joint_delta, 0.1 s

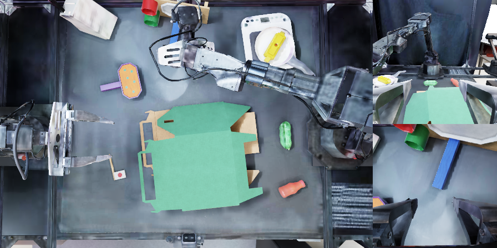R joints -21 26 -6 -20 44 74, 249 36 82, 38 30 -87, 17 -95 -26, 50. L joints 0 -56 70 0 -15 -2, -5 174 285, -2 -100 0, -100 2 4, 62. Camera 2 4 852, 4 1 -100, 0 -100 -1

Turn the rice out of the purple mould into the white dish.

R547567419381612601499
